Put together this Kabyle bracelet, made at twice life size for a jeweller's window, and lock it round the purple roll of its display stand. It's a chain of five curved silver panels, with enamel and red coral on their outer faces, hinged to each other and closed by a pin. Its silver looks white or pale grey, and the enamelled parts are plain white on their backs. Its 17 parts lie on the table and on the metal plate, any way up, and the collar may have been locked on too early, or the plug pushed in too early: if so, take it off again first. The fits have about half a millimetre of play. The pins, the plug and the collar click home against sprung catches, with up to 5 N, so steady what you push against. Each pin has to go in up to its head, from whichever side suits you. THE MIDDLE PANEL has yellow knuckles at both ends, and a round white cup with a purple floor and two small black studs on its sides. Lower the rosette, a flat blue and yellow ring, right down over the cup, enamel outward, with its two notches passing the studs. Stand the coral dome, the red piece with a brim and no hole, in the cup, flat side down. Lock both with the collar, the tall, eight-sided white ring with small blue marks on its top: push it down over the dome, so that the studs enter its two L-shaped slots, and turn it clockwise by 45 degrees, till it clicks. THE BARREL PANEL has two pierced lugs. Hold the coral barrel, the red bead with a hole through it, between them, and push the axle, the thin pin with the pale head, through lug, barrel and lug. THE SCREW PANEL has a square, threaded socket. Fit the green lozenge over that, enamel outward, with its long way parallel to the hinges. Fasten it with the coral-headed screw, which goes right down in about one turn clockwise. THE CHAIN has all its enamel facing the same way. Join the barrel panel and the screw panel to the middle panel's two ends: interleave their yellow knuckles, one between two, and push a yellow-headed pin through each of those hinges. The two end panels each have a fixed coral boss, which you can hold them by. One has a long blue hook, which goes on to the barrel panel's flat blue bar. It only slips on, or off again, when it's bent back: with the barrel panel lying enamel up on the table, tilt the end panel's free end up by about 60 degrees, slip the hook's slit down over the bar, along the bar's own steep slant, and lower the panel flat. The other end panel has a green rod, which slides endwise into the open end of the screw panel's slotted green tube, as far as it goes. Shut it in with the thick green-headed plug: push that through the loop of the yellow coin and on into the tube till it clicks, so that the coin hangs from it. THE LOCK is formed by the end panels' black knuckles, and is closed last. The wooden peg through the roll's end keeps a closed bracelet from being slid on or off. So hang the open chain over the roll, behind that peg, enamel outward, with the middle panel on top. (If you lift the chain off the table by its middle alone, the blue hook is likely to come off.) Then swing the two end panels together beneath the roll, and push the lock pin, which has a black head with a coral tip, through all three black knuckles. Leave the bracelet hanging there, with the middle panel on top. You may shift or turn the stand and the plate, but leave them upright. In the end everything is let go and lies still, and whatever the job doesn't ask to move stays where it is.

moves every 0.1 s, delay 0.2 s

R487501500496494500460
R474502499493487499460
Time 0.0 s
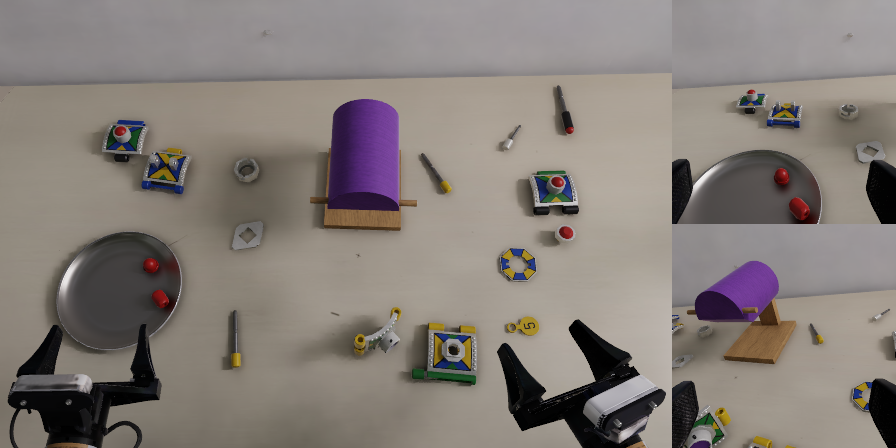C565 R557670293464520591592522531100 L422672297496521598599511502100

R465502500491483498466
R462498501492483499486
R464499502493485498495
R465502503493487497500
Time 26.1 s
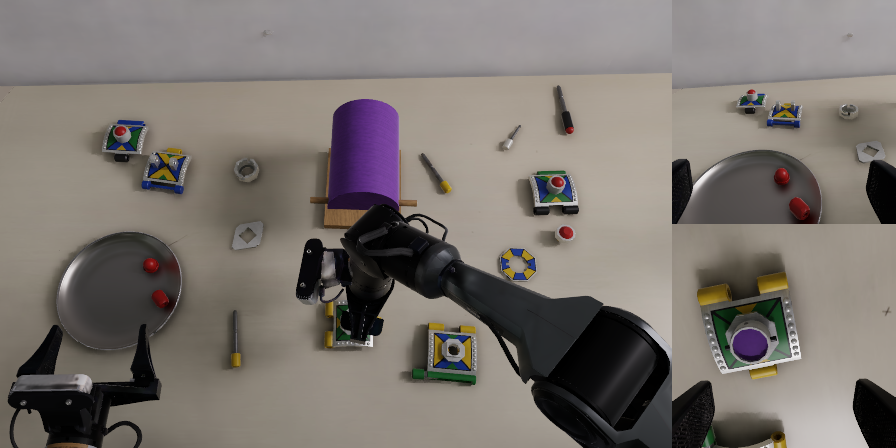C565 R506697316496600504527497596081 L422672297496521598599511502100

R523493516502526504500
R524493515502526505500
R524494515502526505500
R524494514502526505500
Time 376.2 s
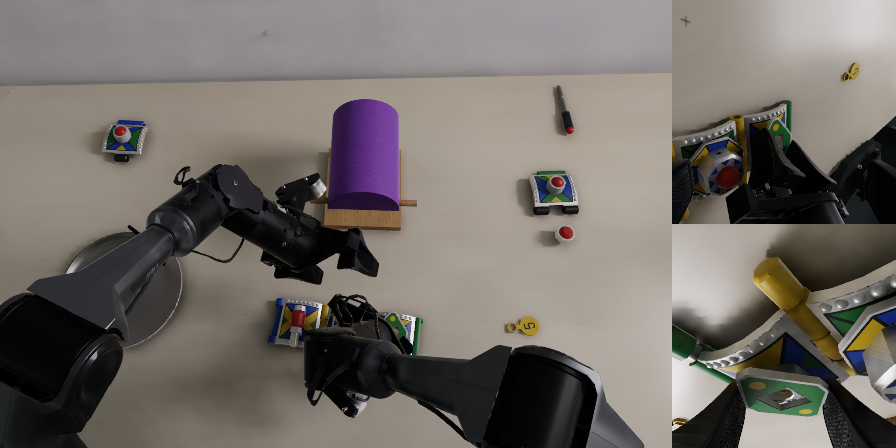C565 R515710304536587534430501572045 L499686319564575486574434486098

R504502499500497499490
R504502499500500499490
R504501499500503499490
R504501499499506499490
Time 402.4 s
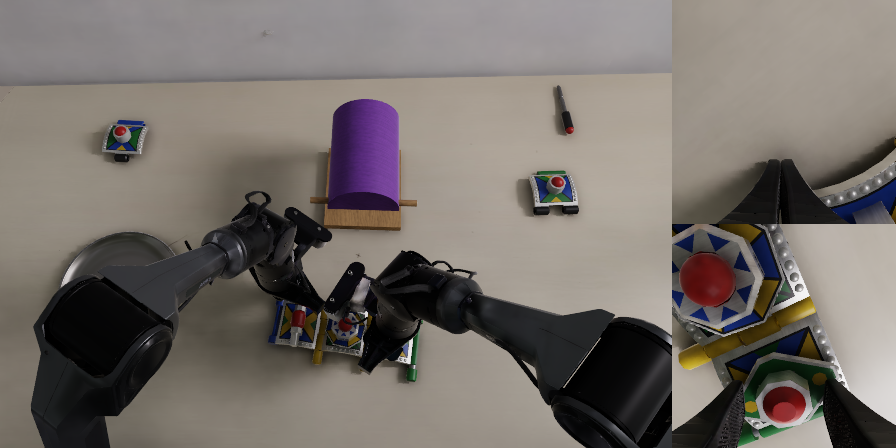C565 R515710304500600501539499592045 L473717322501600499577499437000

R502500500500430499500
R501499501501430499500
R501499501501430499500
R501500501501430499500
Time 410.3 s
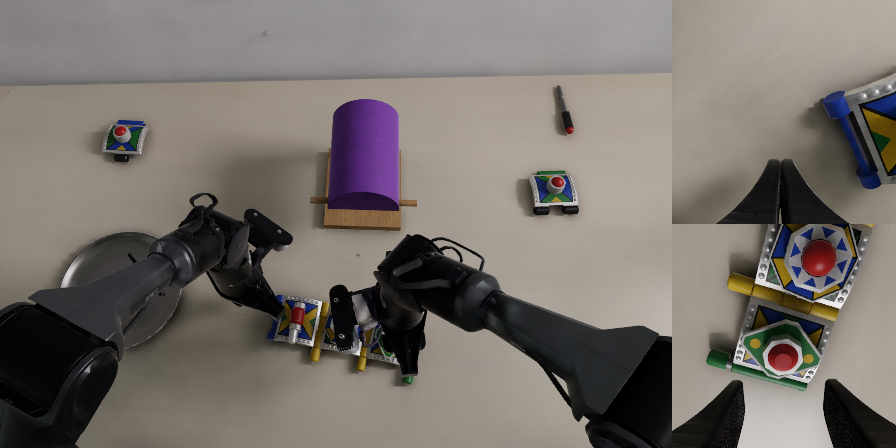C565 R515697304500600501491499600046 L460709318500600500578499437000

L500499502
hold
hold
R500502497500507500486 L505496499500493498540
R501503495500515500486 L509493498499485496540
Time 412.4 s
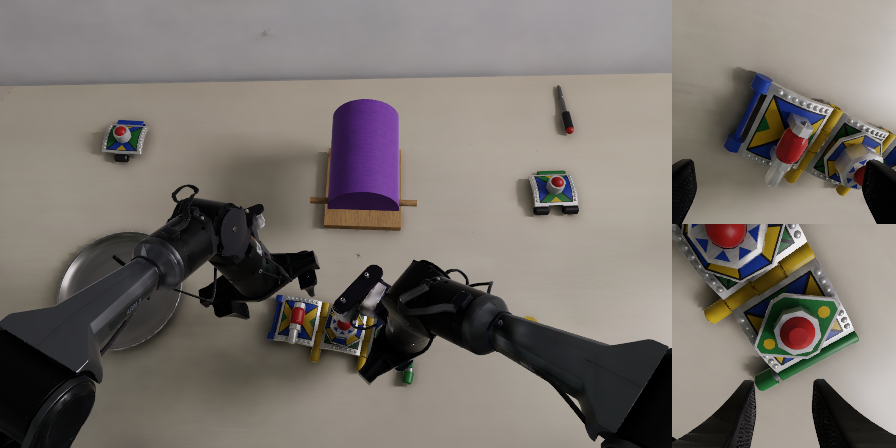C565 R518701297501600500575499566032 L475697313524597492593479532095

R501507491500523501500 L521499495491477493500
R501507490500523500500 L521502494491476493500
R501507490500523500500 L520506494490476494500
R501506490500523500500 L519509494489476495500
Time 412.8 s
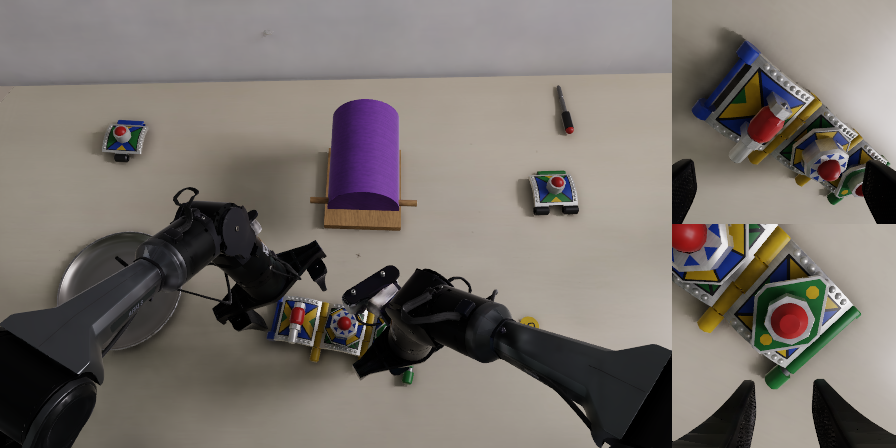C565 R518702295501600500589500545032 L481696311532594491580478555095

R502506491500522501500 L518510494488476495500
R503506491500522501500 L516512494487476496500
R503507491500522501500 L515513494487476496500
R502507491500522500500 L514513495487477497500
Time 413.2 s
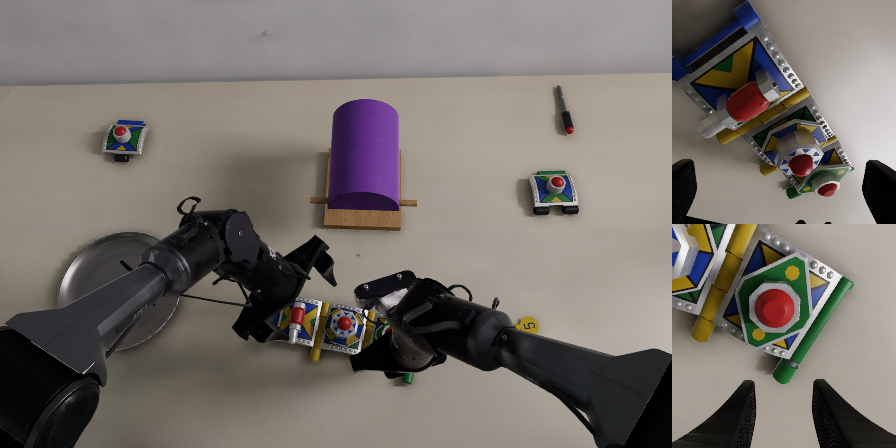C565 R519703293501600500598499522032 L486697310540591491562481576095

R501506492500515500500 L511511496491484498500
R501505493500514500500 L509511496491485499500
R502505493500514500500 L509511496491485499500
R502505493500514500500 L508511496490484499500
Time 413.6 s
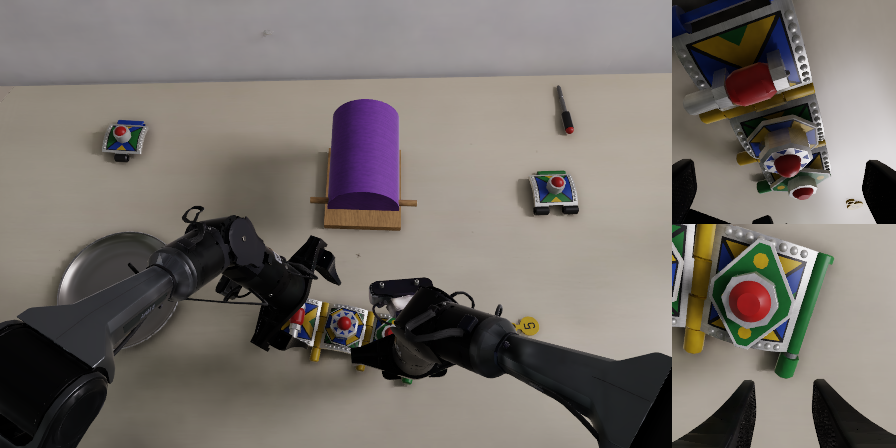C565 R520704291501600500600499502032 L489699310544589491546487588095

R502505492500515500500 L508511496490483498500
R502506492500516500500 L508512496489483498500
R502506493500515500500 L508511496490484499500
R502505494500509500500 L506510497493489500500
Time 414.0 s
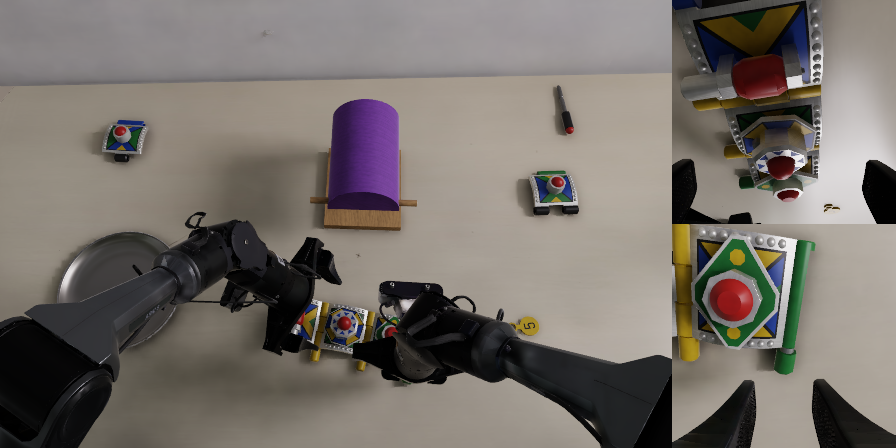C565 R520705290501600499599499485032 L490701310547588491530493595095

R501503495501504500500 L504508497495494500500
R501503496 L502507497496497500500
R501503497 L502506496497498500500
R501503497 L501506496497499500500
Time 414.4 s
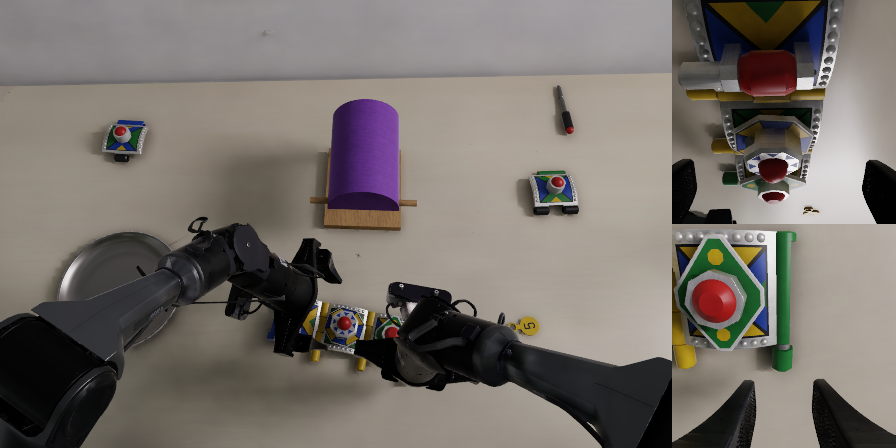C565 R520705289500600500597500477032 L491702310548587493522496598095

R501502498 L501506496497499500500
L501505497
L501503498
hold
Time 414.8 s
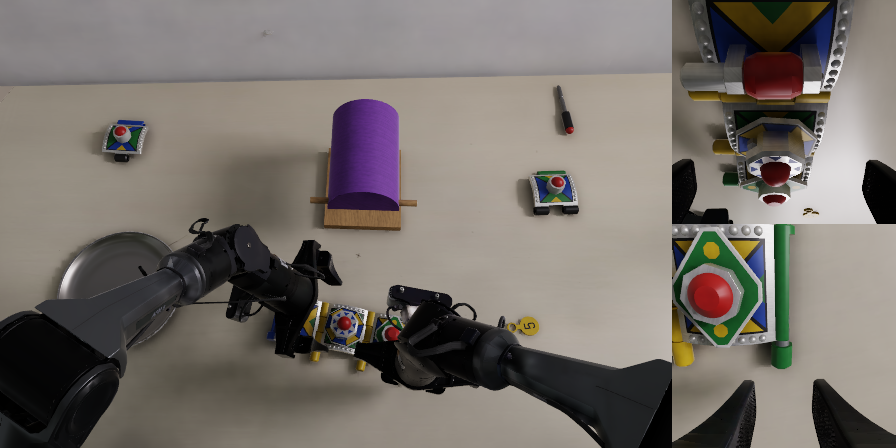C565 R521706288500600500597500477032 L492703310548587491520499598095

hold
hold
hold
R500503500 L506510498
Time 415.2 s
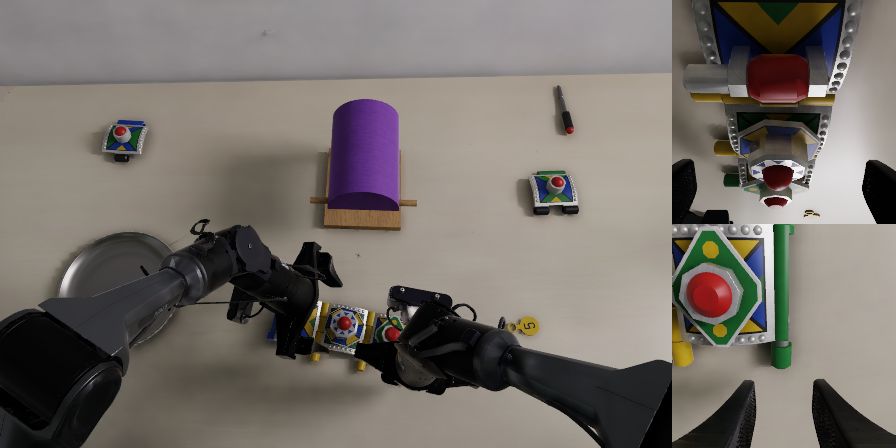C565 R521706288500600500597500477032 L492703309548587491520499598095

R500505500 L510518497
R500507500 L512522497
R500507500 L510520499
R500507499 L508515500
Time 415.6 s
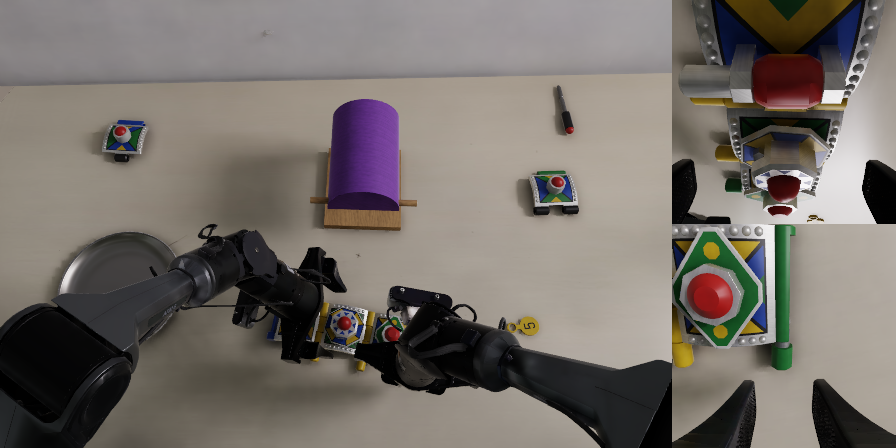C565 R520706288500600501597500477032 L494708308548587490520500598095

R501509499 L507512500
R501510499 L506509500
R501511499 L505508500
R501510499 L504506500
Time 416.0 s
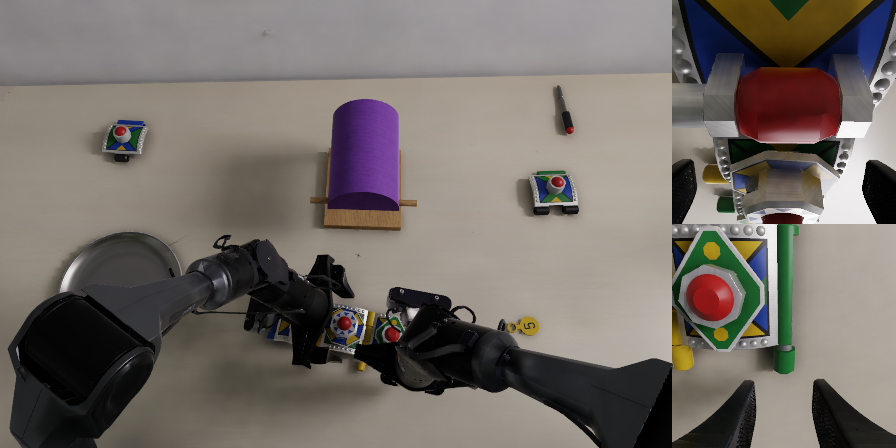C565 R520708288499600501597501477032 L497713308548587490520500598095

R501510499 L502503501
R501511499
R501512499
R501509499
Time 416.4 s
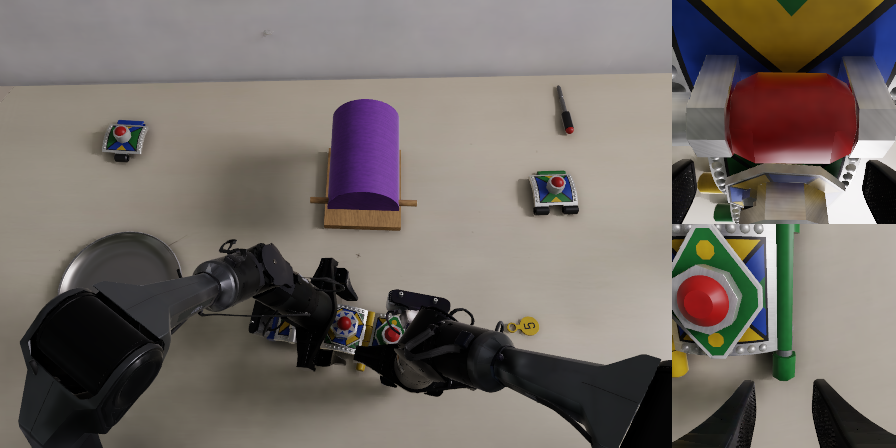C565 R520710288499600501597501477032 L498714307548587490520500598095

R501506500
R501504499
R501504499 L500500501500500500460
R501504499 L500500500500500500460
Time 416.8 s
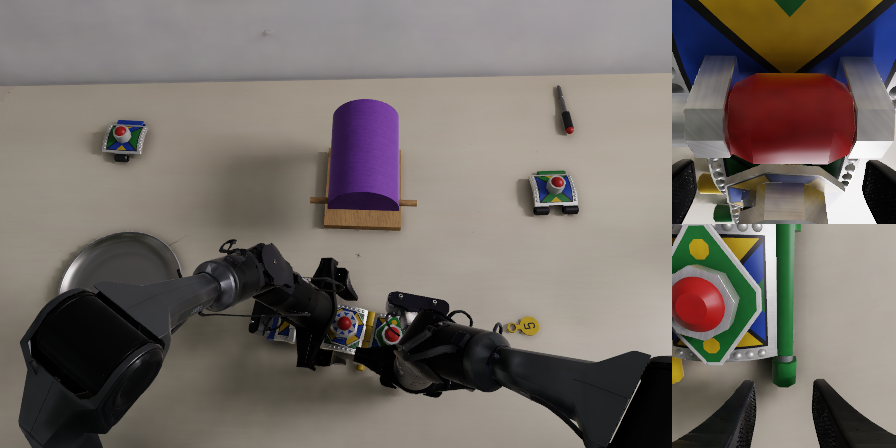C565 R520712288499600501597501477032 L498714308548587490520500598095

R501504499 L500500500500500500460
R501503500 L500500500500500500460
L500500500500500500460
L500500500500500500460
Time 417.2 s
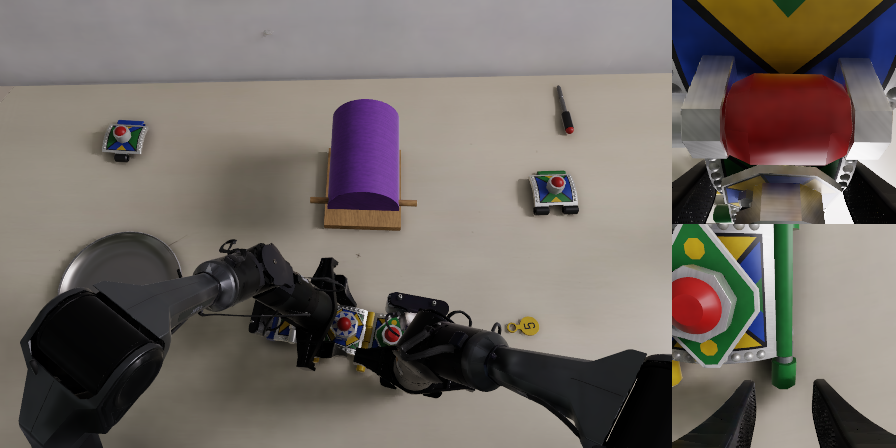C565 R520712288500600500597500477032 L498714308548587490520500598072

hold
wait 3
R500503500
R500506500
R500508500
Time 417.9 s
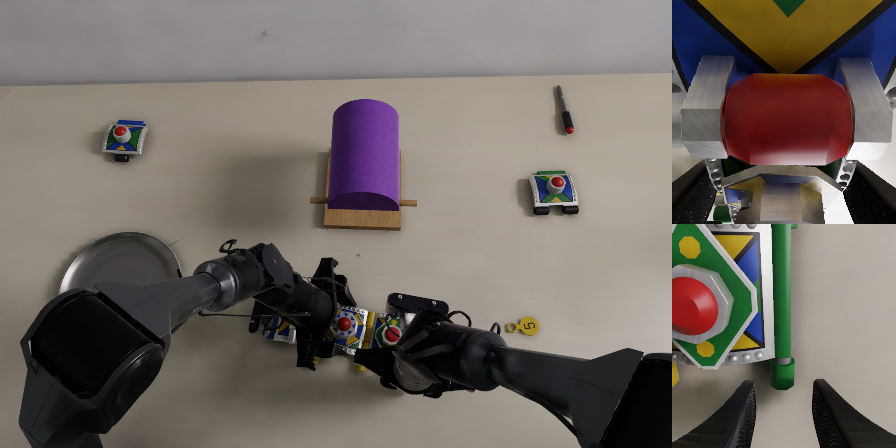C565 R520713288501600500597500477032 L498714308548587490520500598072

R501509499
R501509499
R501510499
R501507499
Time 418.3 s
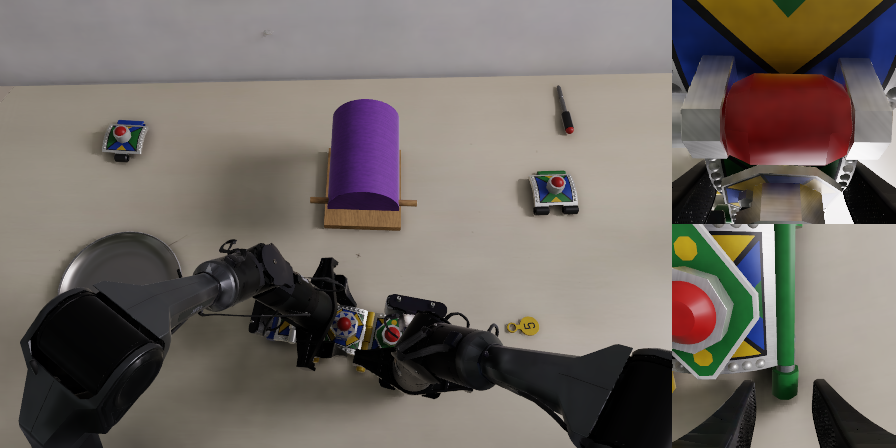C565 R520715288500600500597500477032 L498714308548587490520500598072

R501504500
hold
R502501499499500499468
R501500499499499500468
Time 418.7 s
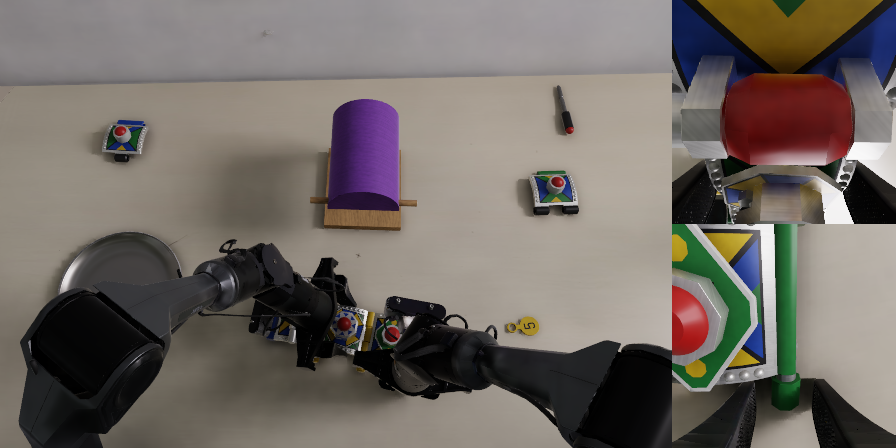C565 R520717288500600500597500477032 L498714308548587490520500598072

R501500499499499500483
R501500499499500500487
R501500499499500500487
R501500499500500500487
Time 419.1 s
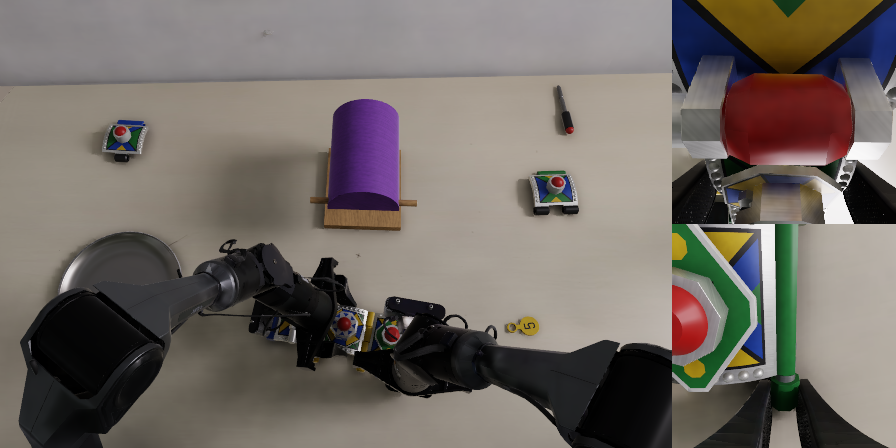C565 R520717288500600500598500478014 L498714308548587490520500598072

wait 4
R501500497499501499490 L500499503
R501501495 L500498506501499500490
R501501493 L501497509502498499490
R501501492498501499490 L501497512503498499490
R502502491 L502496514504497499490
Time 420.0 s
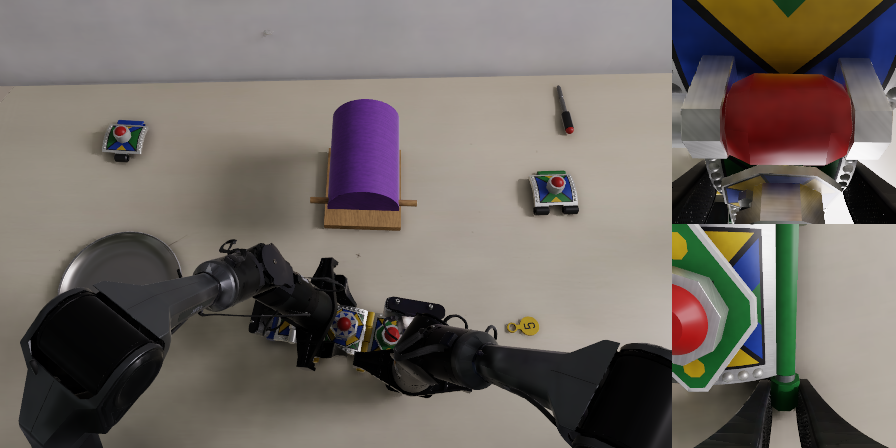C565 R520717288500600500598500478014 L498714308548587490520500598072

R502502489498500498490 L502495516505497499490
R502502488497500498490 L503494518505497499490
R503502486497501498490 L503493520506496499490
R503502488497500498490 L503493520506496499490
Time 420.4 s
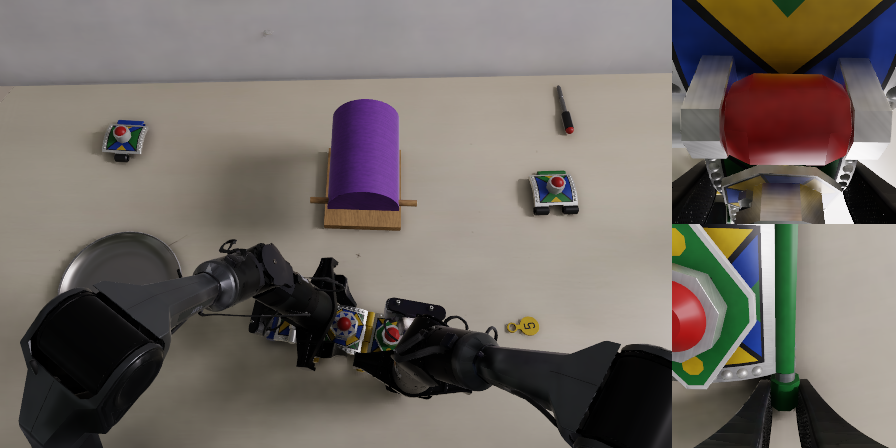C565 R520717287500600500598500478014 L498714308548587491520499598072

R504503487497500497490 L503493523507495498490
R504503487497501497490 L503492525508495498490
R504503488497501497490 L503492525508495498490
R505503489497501497490 L503492525507494498490
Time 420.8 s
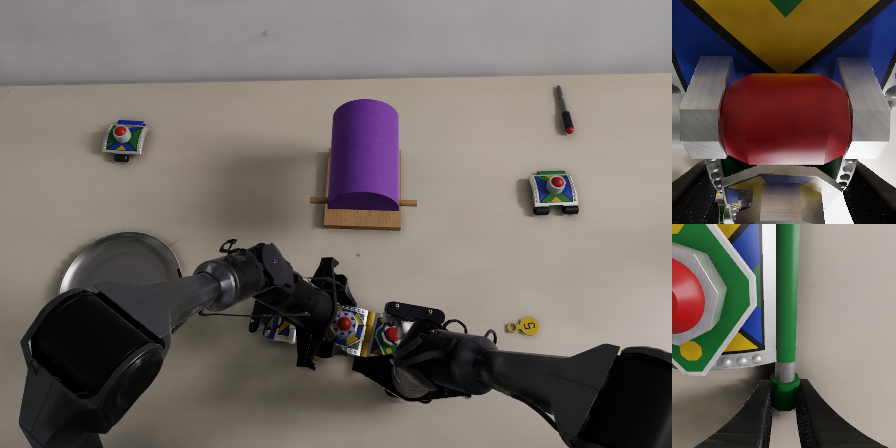C565 R520717286500600499598500478014 L498714308548587491521499598072

R505503490497500497490 L503492525507494498490
R505503491497500497490 L503492525507494499490
R505503491497500497490 L503492525507494499490
R505503491497501497490 L503492525507494498490
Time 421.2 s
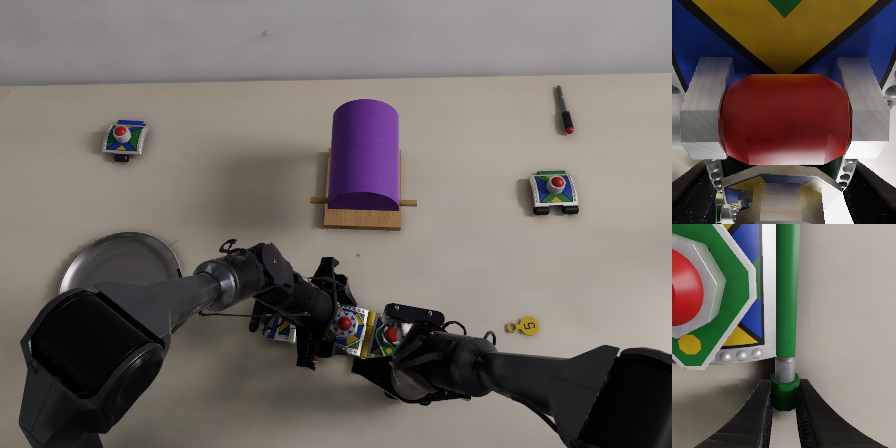C565 R520717285500600499597500478014 L498714308548587491521499598072

R505503492498501497490 L502493520506495498490
R504503495 L502495504
R504502496 L503497492498503499490
R504502497 L503498490497504500490
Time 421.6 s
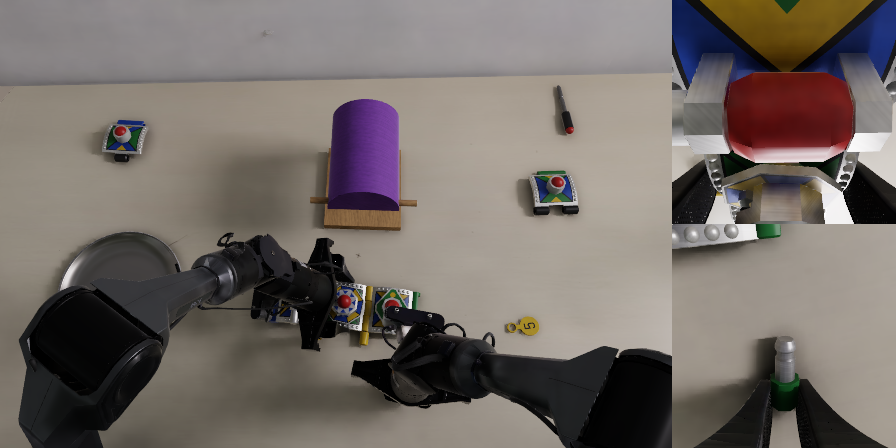C565 R520717284501600498597499477014 L497713317549587503511490599072

R504502497 L503498491498503500490
R504502498 L502498493498503500490
R503502498 L501499495
R503502498 L500499497
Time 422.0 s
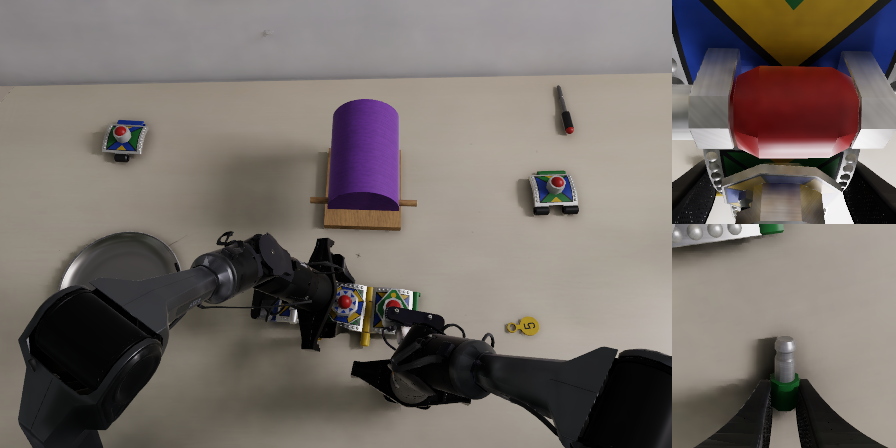C565 R520717284501600498597499477014 L498713316550587501514491599072

R504502497
R504503497
R503502496499499499490 L500500497
R501501495 L499502493498501500490
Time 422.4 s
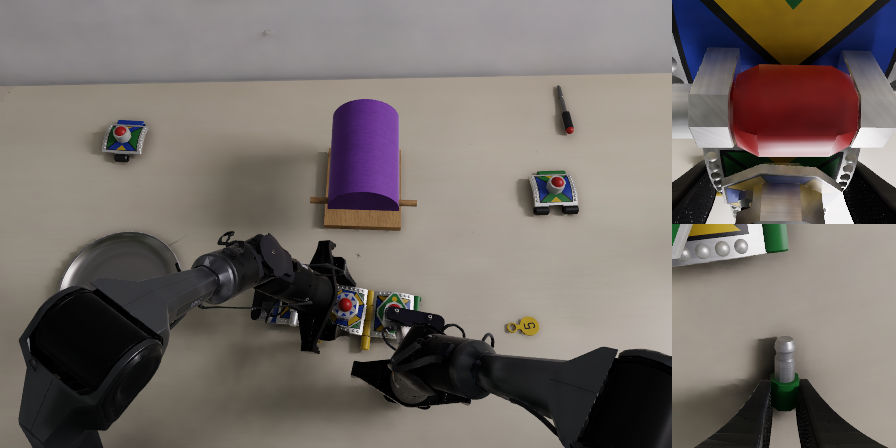C565 R520717284501600498597499477014 L498713315549587499515492599072

R500501494501499500490 L499503489497502500490
R498500493 L498504486496503501490
R498500495 L498504488497502501490
R498500497 L497504488497502501490
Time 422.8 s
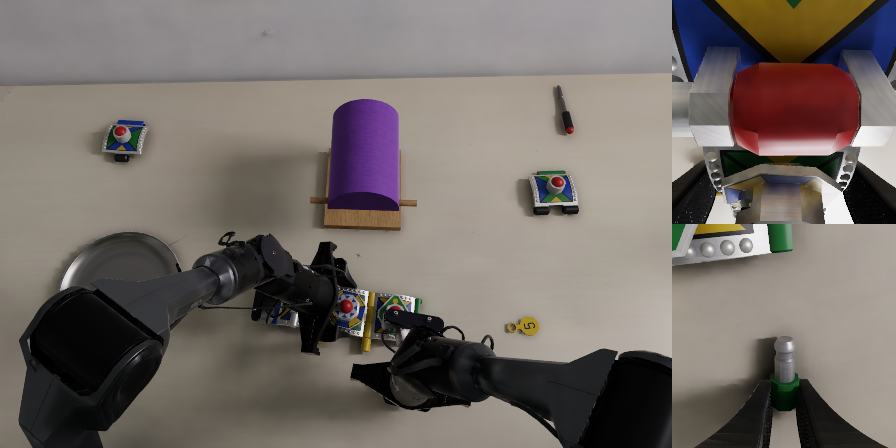C565 R520717282501600498597498477014 L498713314550587498516494599072

R498500498502499501490 L496505488496502501490
R498500498 L496505488496502501490
R497499498 L496506487496502501490
R496499499 L495506486496502502490
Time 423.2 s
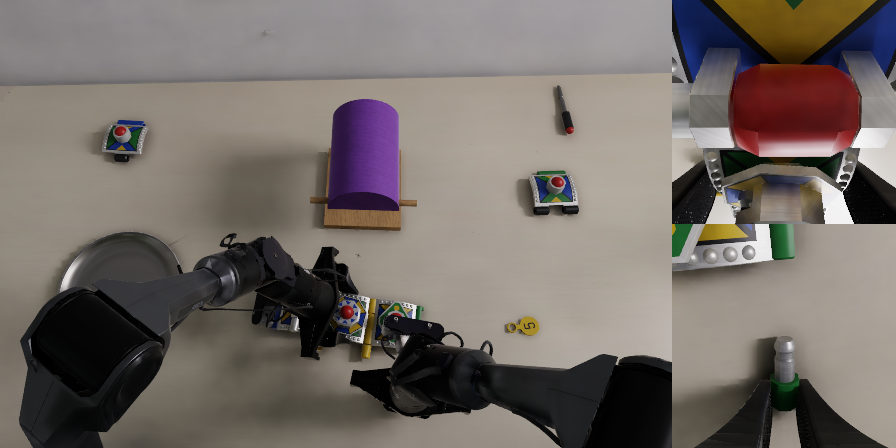C565 R519717280501600498597498477014 L499713312549587495518496598072

R496499500503499501490 L495506486496502502490
R497499501503499501490 L496506489497502501490
R497499502502499501490 L496505492
R497499504 L496504494
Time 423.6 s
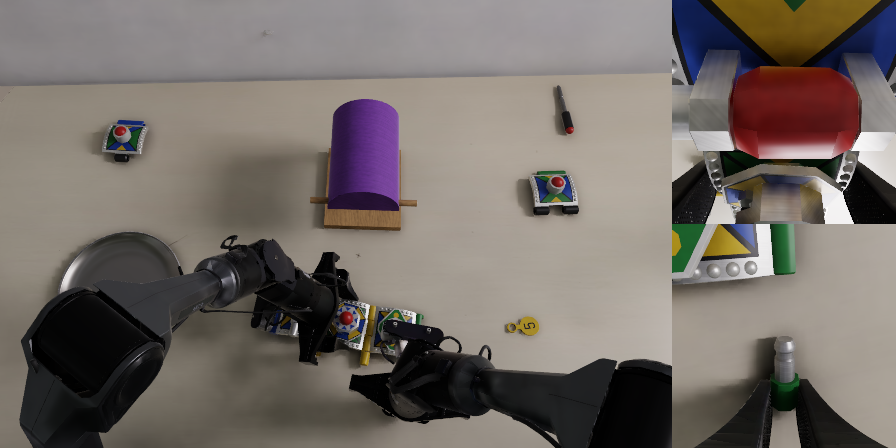C565 R519717279501600498597498476014 L498714309549587492520498598072

R497499504 L497504494
R497499504 L497504494
R497499504 L497503495
R497499503 L499502497
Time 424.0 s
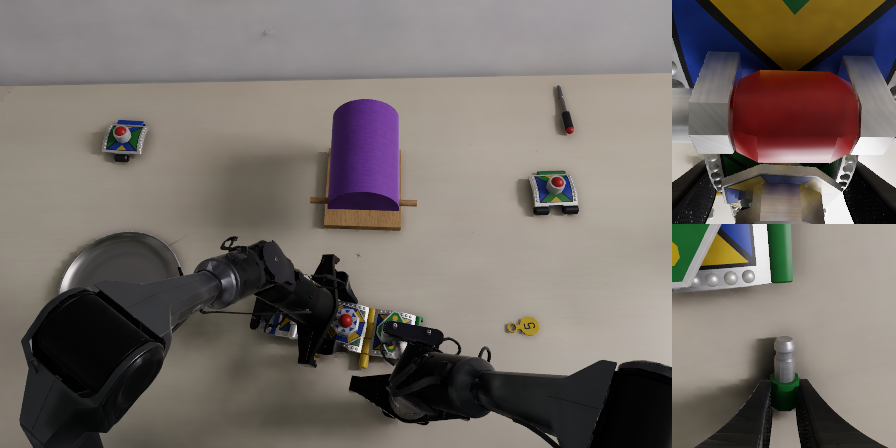C565 R519717279501600498597498476014 L498714308548587491521499598072

R498499503 L499502498
R498499503 L499502498
R498499502 L499501499
R498499502 L499502499
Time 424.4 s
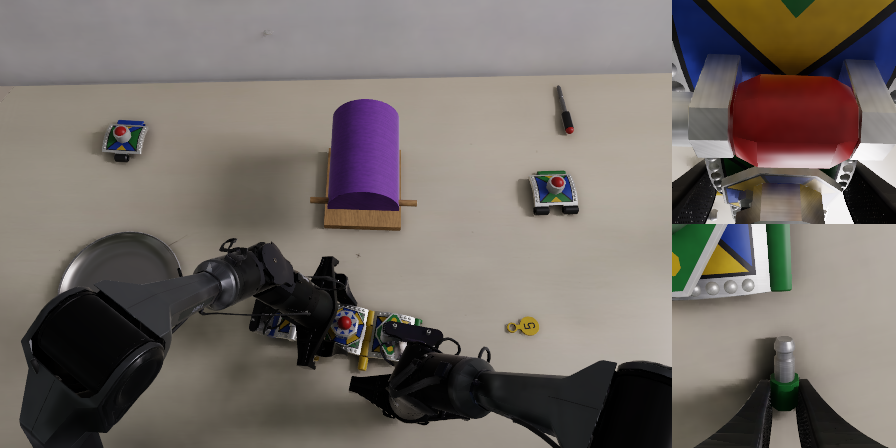C565 R519717279502600499597498477014 L498714308548587491521499598072

R498499502 L499501499
R498499501
R498499501
R498499501
R498499501
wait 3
R503491499
R507482497
R511476496
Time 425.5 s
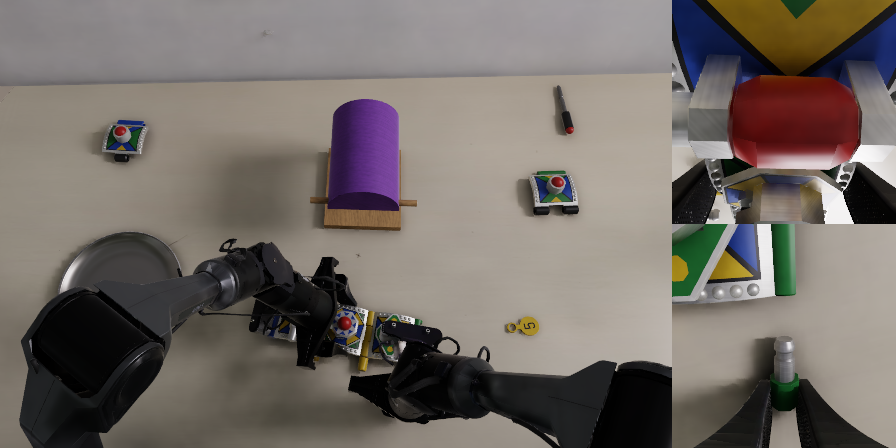C565 R519717280501600499597499478014 L498714308548587490521499598072

R515474494
R514483495 L502501502500496501490
R512492496 L504500503500493500490
R509498497 L506500505500490500490
